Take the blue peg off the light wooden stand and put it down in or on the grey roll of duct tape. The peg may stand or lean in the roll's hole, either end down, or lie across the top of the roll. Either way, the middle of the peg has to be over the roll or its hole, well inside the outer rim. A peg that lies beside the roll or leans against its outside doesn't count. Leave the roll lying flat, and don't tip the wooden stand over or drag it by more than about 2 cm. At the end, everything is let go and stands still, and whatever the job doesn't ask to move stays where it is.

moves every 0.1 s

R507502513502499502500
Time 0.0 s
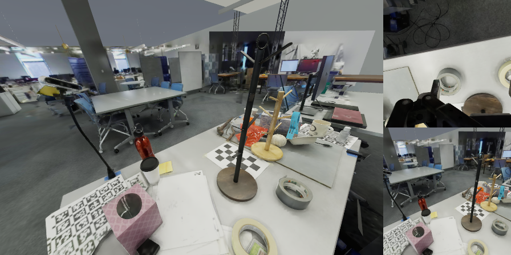C527 R595539280508599510410512458087e674439196

R513503527503498503500
R518504535504497504500
R522506542505496504500
R523507545505495505500
R524507546506495505500
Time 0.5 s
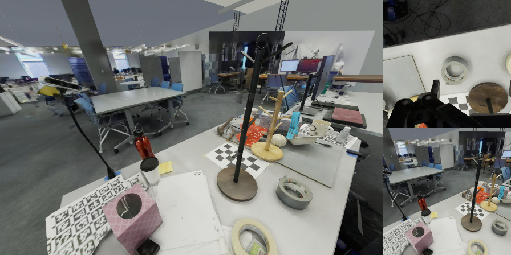C527 R600540292503599515410509457087e674438197

R518506535504496504500
R518506535505495503500
R517506538505495504500
R520507544506494504500
R517506535505496503500
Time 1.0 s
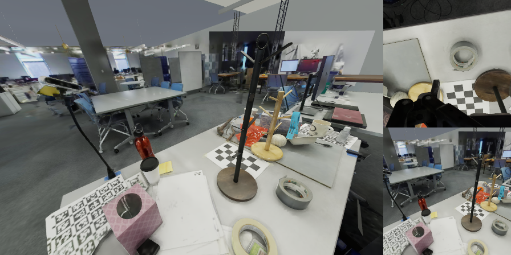C527 R606541306496598520412506453087e673437200

R518507536505496503500
R518507538505495503500
R520507544506495504500
R517506536504496503500
R517507538505496503500
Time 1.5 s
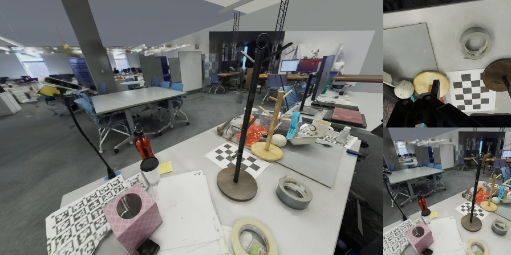C527 R612544318490596525413504450087e671436207

R515506541505495503500
R517506548506495504500
R513504539504496504500
R511506540504496504500
R509506543504496505500
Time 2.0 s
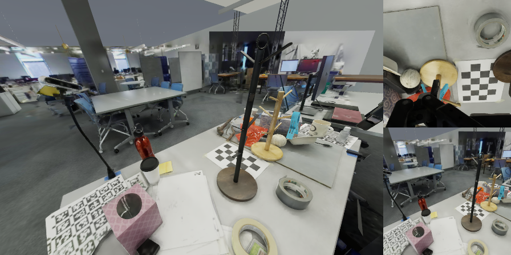C527 R619546331485594529415503447087e669435215

R510507548505495505500
R508506539504496504500
R507507542505496503500
R506508544505495504500
R506508547506495504500
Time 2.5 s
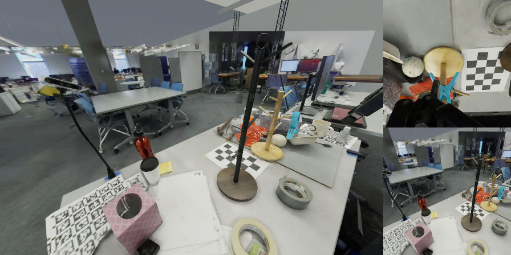C527 R622549344477592533418500443087e666435225

R506507542505496503500
R503508539504497501500
R499508534504498501500
R497507531503498500500
R498507528503498500500
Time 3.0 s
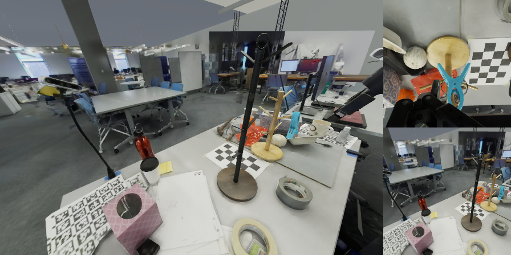C527 R623552354473590535419499441087e660437234

R499505525503498500500
R499504522503499500500
R500503519
R500502518
R500502517
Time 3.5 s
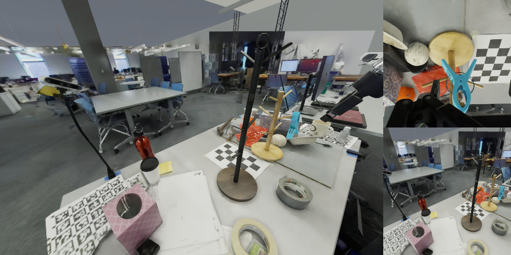C527 R622554359472589536420499440087e656438239

R500501516502499500500
R500501513
R500500510
R500499508
R500498507
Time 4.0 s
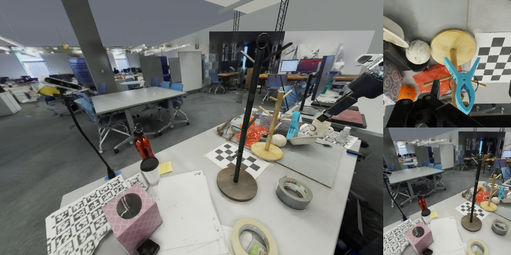C527 R622555362472589536420499440087e654439241

R500498506
R500498505
R501498505
R501499503
hold
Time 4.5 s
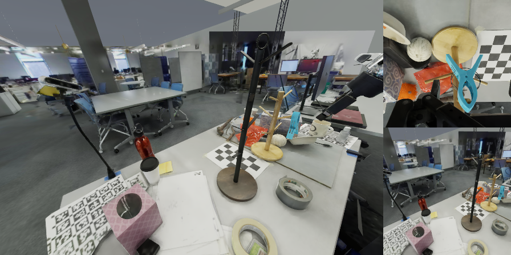C527 R622554363472589537420500440087e653439241

hold
hold
hold
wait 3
R492503509
R484506519
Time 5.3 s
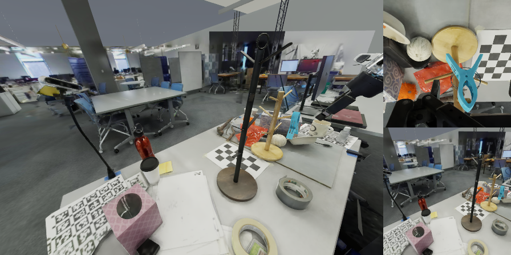C527 R621554364472589537420500440087e653439242

R485506519
R483510522
R484512521
R484511521
R486510519
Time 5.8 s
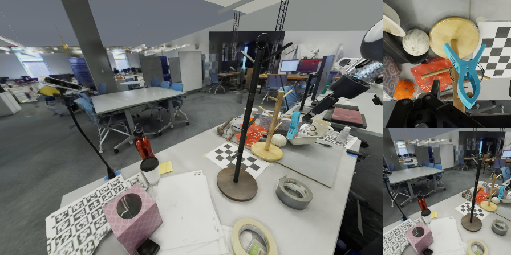C527 R616557370472589537420500440087e647442248

R489509517
R491508514
R493507512
R495505509
R496505508
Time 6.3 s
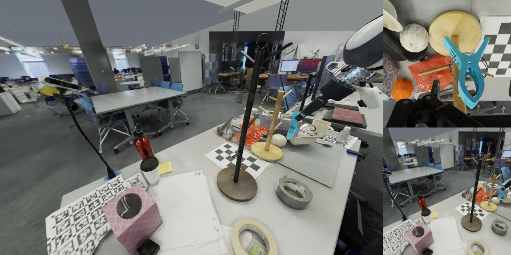C527 R612559374473589537420501440087e643445252

R496505508
R496505508
R497504506500501501460
R498503504500501501460
R499502503500501501460
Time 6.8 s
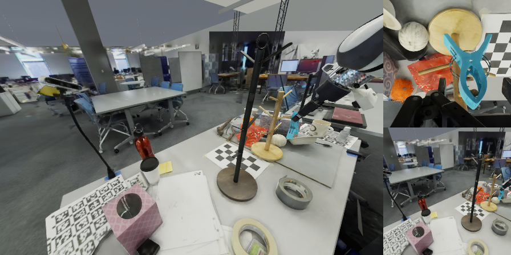C527 R611560376473589537420500440069e641446253

R500501502500500501460
R500500502500500500460
R501500501500500500460
R501500501500500500460
R500501500500500500468
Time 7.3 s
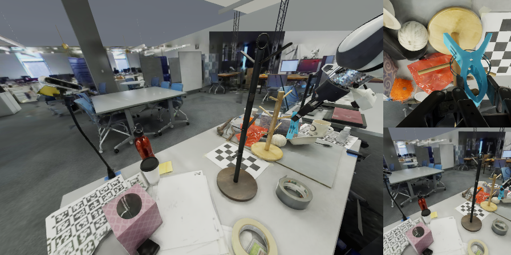C527 R611560377472588537420500440032e642446254

R500501500500500500468
R501501500500500499468
hold
hold
hold
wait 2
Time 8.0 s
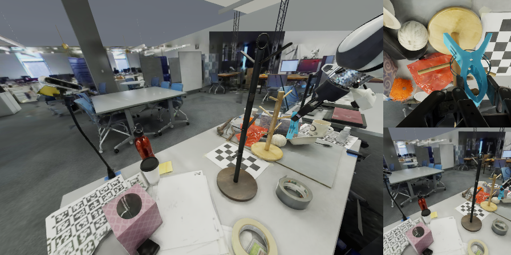C527 R611560377472589537420500440032e642446254

hold
hold
hold
R501498500
R501496500
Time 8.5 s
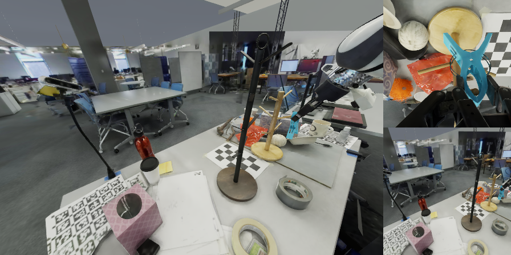C527 R611560377472589537420500440032e642446254

R502493498
R503490497
R504487493
R505484489
R506481483
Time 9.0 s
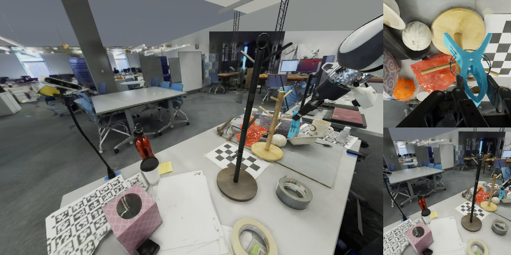C527 R613559377474589537420502440032e643446253

R507480477
R509479471
R510477466
R512477461500500503490
R513478457500500503490
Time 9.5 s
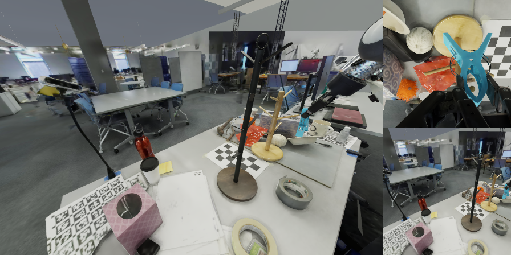C527 R617555371475589537420502440032e647442247

R511488455496504505490
R508497453493508506490
R502505457488513507490
R497510461484516508490
R492513466482517509490
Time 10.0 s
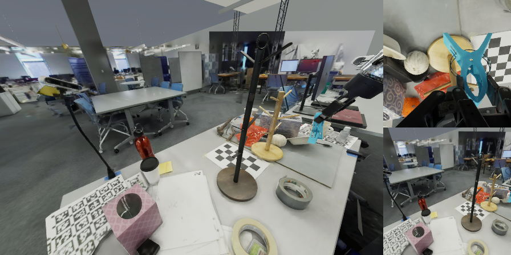C527 R620557359474592530413491452032e653439241

R491513470481518509490
R491514473481519508490
R491516476480519508490
R490517479480519508490
R488517482480520508490
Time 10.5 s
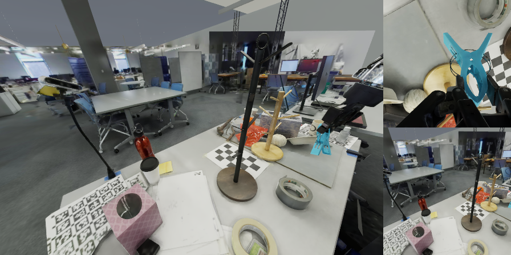C527 R617563349472595514406475477032e652440243

R487517485480520509490
R486517487480520509490
R486518488480520509490
R486518489481520509490
R486518489481520509490
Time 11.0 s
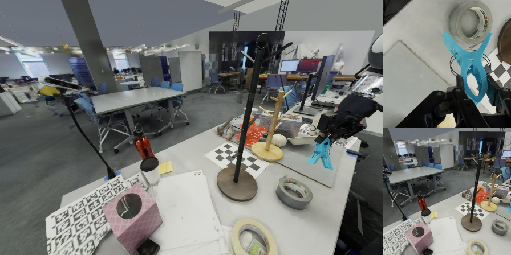C527 R614572343466594499406466508032e648442248

R485517489480520509490
R484517489480520509490
R484516490480520510490
R483517491480521510490
R482517491480521510490
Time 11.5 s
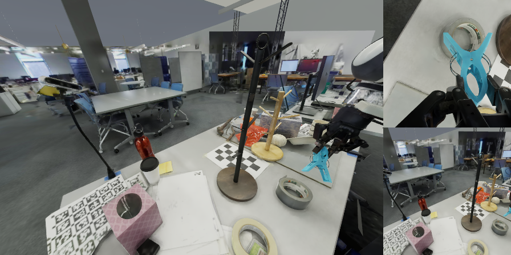C527 R611580338457589486415465539032e644446255

R481517492480520510490
R480517492480520510490
R480517493480520510490
R481517494480521510490
R481517495480521510490
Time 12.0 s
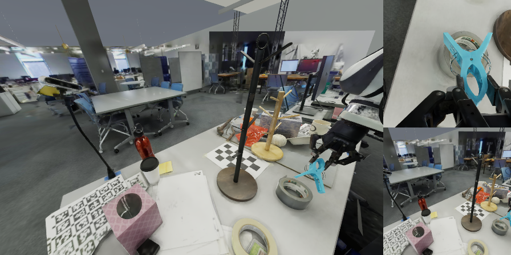C527 R608589334446581477431472566032e641452263

R481516495481521510490
R481516496481521510490
R481516497481521511490
R483509500486515509490
R484507502487514509490
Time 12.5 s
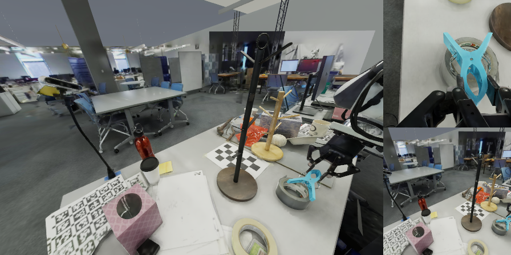C527 R605598330435572474449485585032e639459270

R484505503488513508490
R484504503488513508490
R486500504491510507490
R487499504492509507490
R487498505493509507490
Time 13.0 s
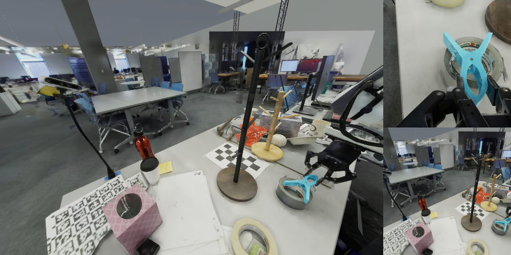C527 R603603329430566474460494591032e639463275

R487498505493510507490
R487499505493510507490
R487499504493510507490
R488498505494508507490
R489495505496506506490
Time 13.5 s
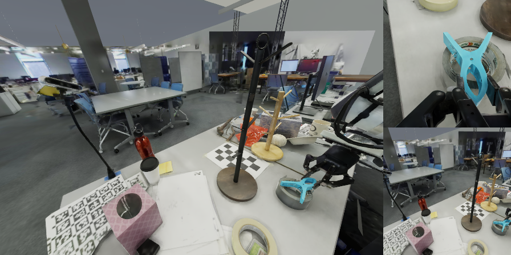C527 R602605329426562475468500595032e639466277

R490493506498505505490
R490493507499504505490
R490492506499503504490
R491492506499503504490
R492492505499502504490
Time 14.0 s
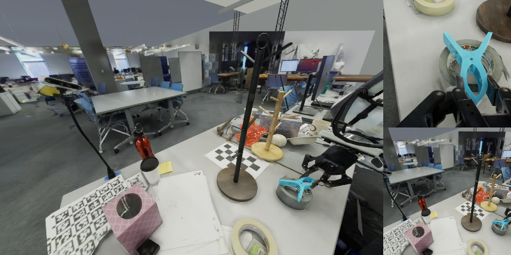C527 R601605330424560476470500596032e640467278

R495494503500502503490
R498496502
R500498500
hold
hold
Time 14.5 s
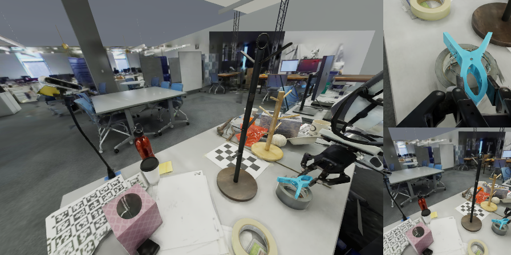C527 R600604331422558477472500596032e640467278

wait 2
R497502498
R494505496
R493507496500499500490
R494509495
R497510496
R499510498
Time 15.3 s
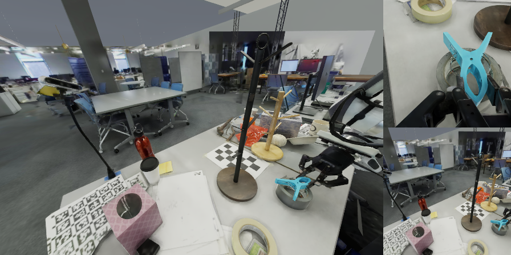C527 R597605329421557476472501596032e640467278

R500509500501500499534
R501507501501500499534
R501506501502499499534
R501506501502499499525
R501506501502499499516
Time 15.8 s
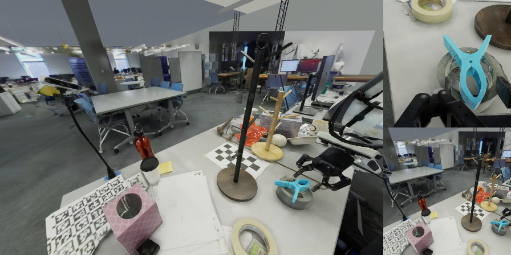C527 R597605329421557476472501596063e639468279

R501506501501499499506
R501505501
R501504502
R501503501
R500501501
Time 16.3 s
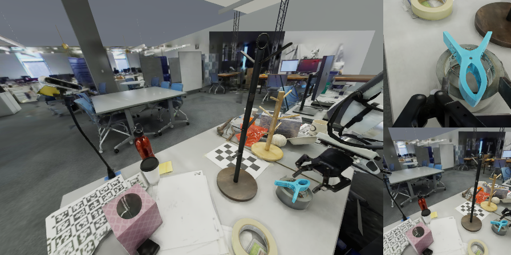C527 R597607329422558476471500596066e639468279

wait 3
R505487501
R511475502
R517452503500500500521
R523432503499500500521
R518439499498501501518
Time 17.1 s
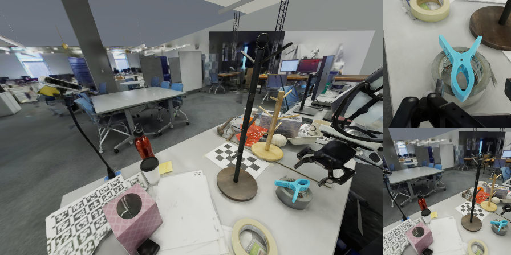C527 R601598333423559477470498596083e641465277

R512453493498501501508
R507473487497501501500
R505487484496500501500
R504493485496500501500
R504493488496500500500
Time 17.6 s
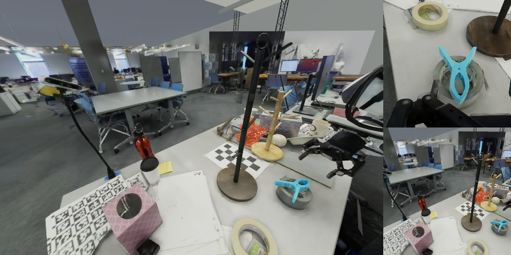C527 R602591333422559478471498596087e644459272

R504492491497500501500
R503491495
R502493498
R501496500
hold
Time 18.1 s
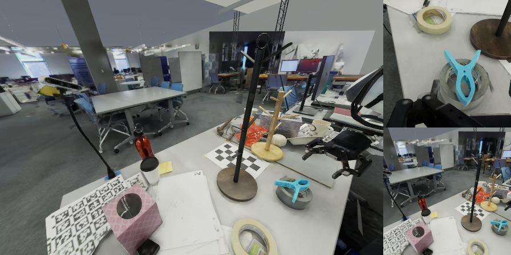C527 R603589331422558477472500596087e645458271

hold
R500502501
R500502501
R500502501
R500502501
R500502501
R500502501
R500502501
R500502501
R500502501
R500502501
R500502501
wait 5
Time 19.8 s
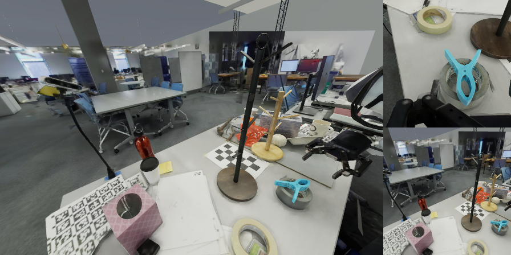C527 R603589331422558477472500596087e645458271

hold
hold
hold
hold
hold
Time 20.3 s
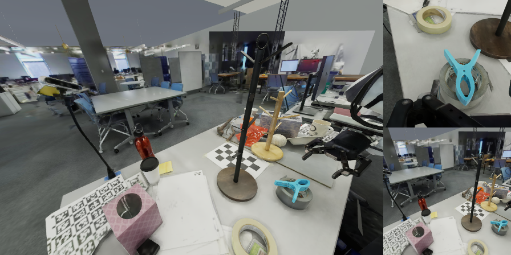C527 R603589331422558477472500596087e645458271

done
